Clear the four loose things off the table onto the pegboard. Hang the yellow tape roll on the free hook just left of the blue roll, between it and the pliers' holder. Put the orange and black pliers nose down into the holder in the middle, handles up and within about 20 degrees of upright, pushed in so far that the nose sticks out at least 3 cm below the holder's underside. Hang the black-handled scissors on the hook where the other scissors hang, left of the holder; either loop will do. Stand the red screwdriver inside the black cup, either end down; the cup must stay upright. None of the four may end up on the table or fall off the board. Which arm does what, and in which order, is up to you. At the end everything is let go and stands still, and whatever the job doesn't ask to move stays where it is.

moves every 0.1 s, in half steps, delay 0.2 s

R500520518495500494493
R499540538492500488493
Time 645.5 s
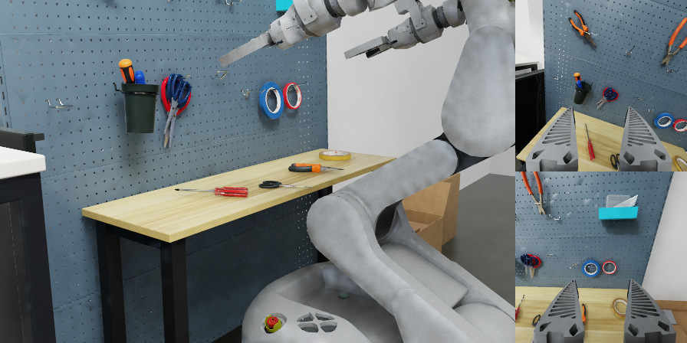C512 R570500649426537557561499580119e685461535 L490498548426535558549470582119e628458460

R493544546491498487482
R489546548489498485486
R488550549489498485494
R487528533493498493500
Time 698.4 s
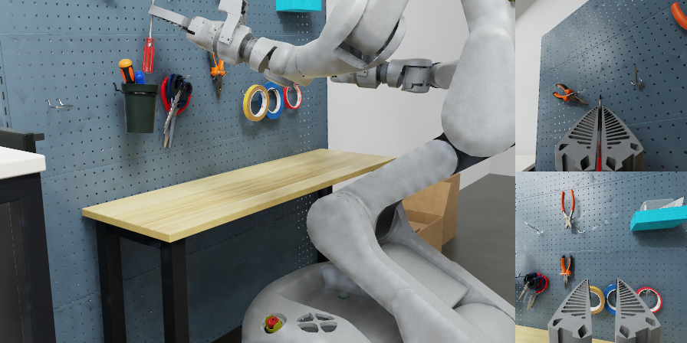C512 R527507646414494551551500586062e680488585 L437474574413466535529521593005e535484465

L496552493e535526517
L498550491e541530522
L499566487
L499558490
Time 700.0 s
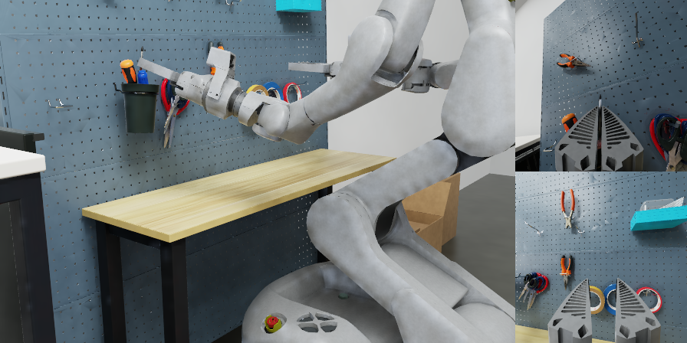C512 R527507646414494551551500586062e680488585 L433503568412467535529521593005e546494476

L501500501503500500515e511506506
L501496501503500500515e512506505
L503498500501500499510
hold
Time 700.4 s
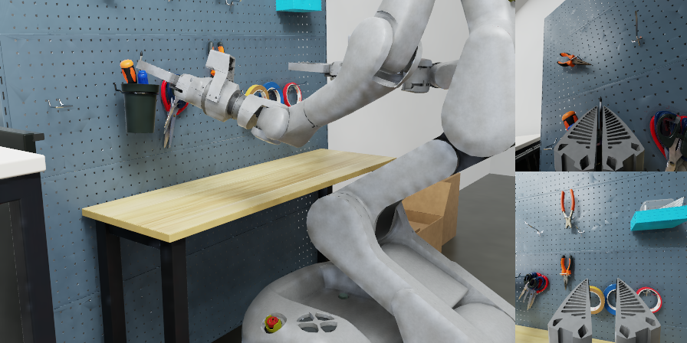C512 R527507646414494551551500586062e680488585 L433504568412466534529520594017e546494477

hold
hold
hold
hold
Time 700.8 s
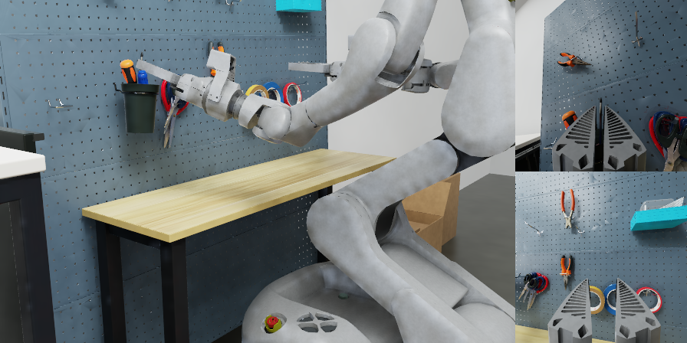C512 R527507646414494551551500586062e680488585 L433503568412466534529520594018e548494476

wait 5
L517498492
L536494486
L555494477
L568494474
L558498477e557502473
L549498480e558502480
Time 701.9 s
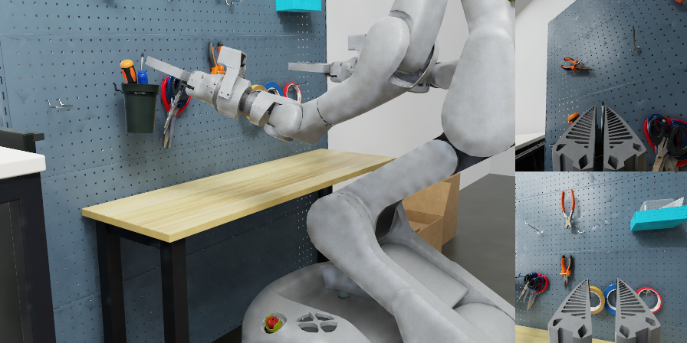C512 R527507646414494551551500586062e680488585 L443501565412466534529519594018e554494472

L549498486
L545496487
L536496486
L525498489
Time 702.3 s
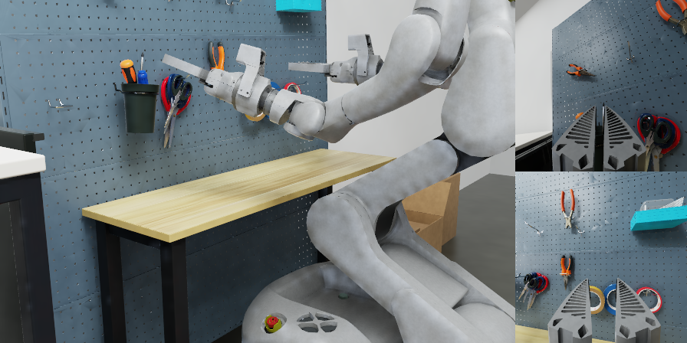C512 R527507646414494551551500586062e680488585 L452500561412467534529519594018e563494468

L520500493e531500499
L519498494e531502502
L520496495
L516494497
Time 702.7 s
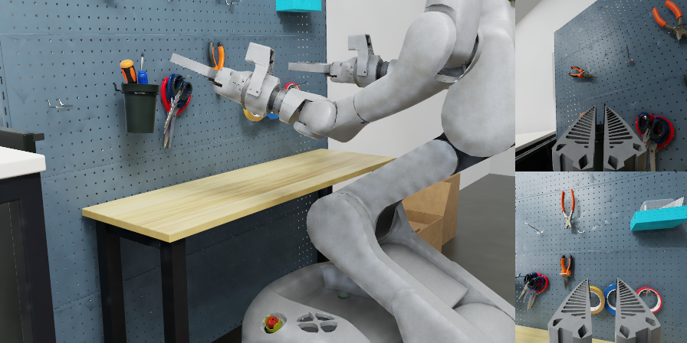C512 R527507646414494551551500586062e680488585 L456501559412467534529520594018e568493465

L514494498
L514494498
L516494497
L513494496e520502504
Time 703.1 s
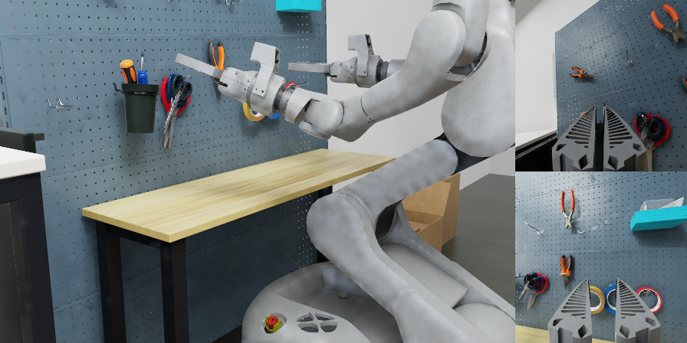C512 R527507646414494551551500586062e680488585 L458500558412467534529520594018e571493465

L507494499e517502507
L504496502
L506496503
L506496503
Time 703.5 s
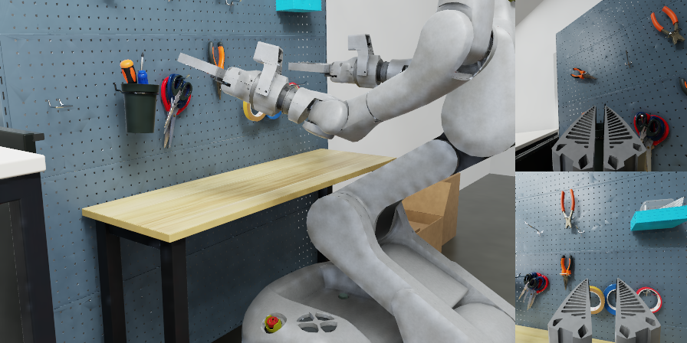C512 R527507646414494551551500586062e680488585 L459500558412467534529520594018e573493465

L503496503
hold
hold
hold
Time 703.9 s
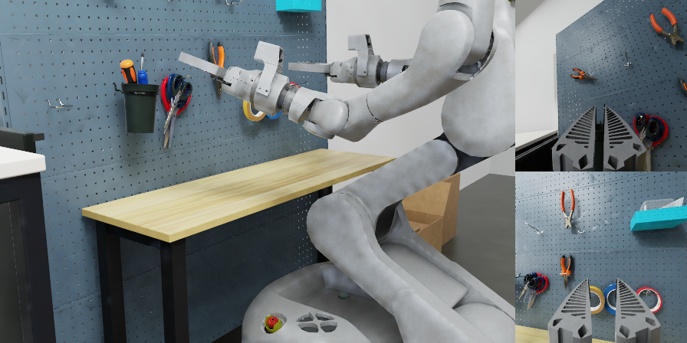C512 R527507646414494551551500586062e680488585 L459500558412467534529520594018e573493465

hold
hold
hold
hold
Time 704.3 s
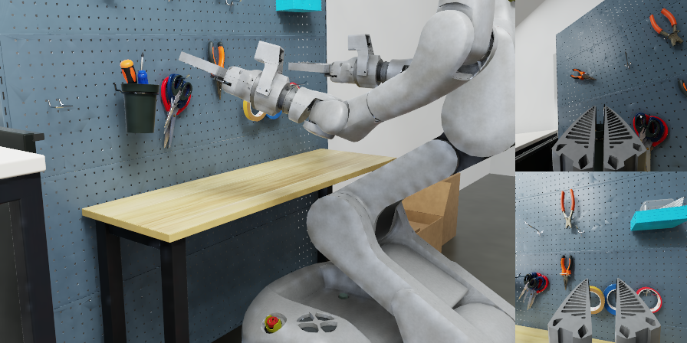C512 R527507646414494551551500586062e680488585 L459500558412467534529520594018e573493465

hold
hold
hold
hold
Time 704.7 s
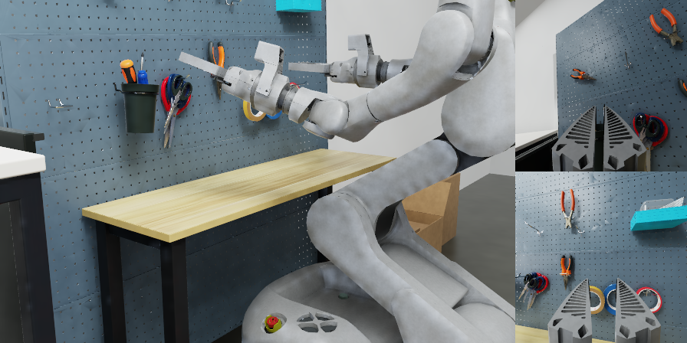C512 R527507646414494551551500586062e680488585 L459500558412467534529520594018e573493465

hold
hold
hold
hold
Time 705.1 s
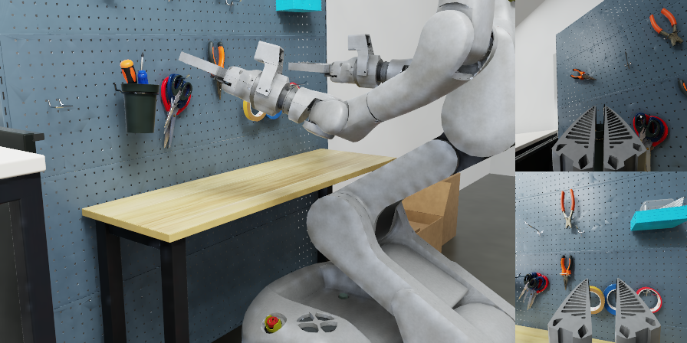C512 R527507646414494551551500586062e680488585 L459500558412467534529520594018e573493465

done
